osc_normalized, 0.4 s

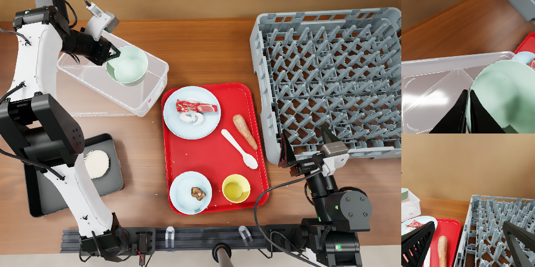R 240 -219 222, 98 18 1, 18 -98 2, 94. L 516 264 157, 33 -49 -80, -64 -75 19, 6. Camera 65 29 789, 30 -1 -95, -2 -100 0

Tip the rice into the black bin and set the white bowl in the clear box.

[0.000, 0.000, 0.000, 0.000, 0.000, 0.000, -1.00, 0.008, -0.006, -0.292, -0.001, 0.007, -0.001, 1.00]
